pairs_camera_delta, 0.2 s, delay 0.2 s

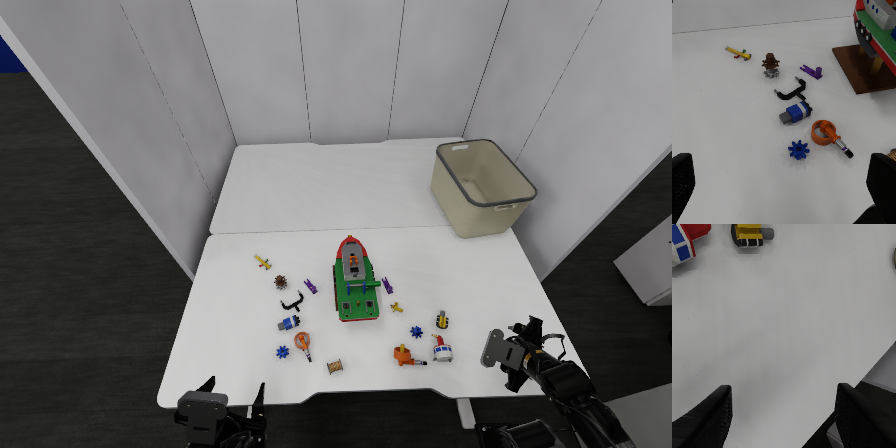R 413 283 715, 16 8 98, 35 -93 2, 60. L -202 332 610, 9 -32 94, 99 10 -7, 100. Camera 929, -3 -65 -76

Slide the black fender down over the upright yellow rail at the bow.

R: position x=-23 y=-30 z=+61 rotation rx=-8.9 ry=-0.7 rz=-38.4 grip=-1
